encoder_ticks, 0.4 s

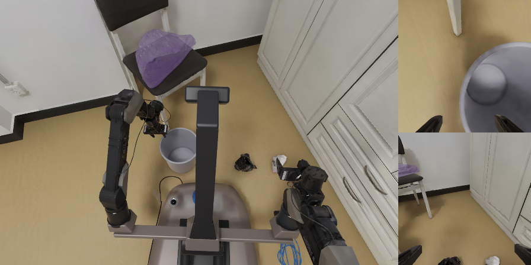R joints 0 1 0 0 -1 1, 145 -339 544, 87 -2 -49, -3 -100 -1, 96. L joints -13 117 -70 12 3 -12, 365 242 315, 4 -6 -100, -1 -100 6, 55. Camera -182 17 1347, 49 1 -87, 2 -100 0
2050,2054,2043,2045,2039,2055,96,1901,3376,1248,2188,2085,1916,55

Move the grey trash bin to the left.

2050,2054,2043,2045,2039,2055,96,1896,3402,1221,2205,2083,1916,55
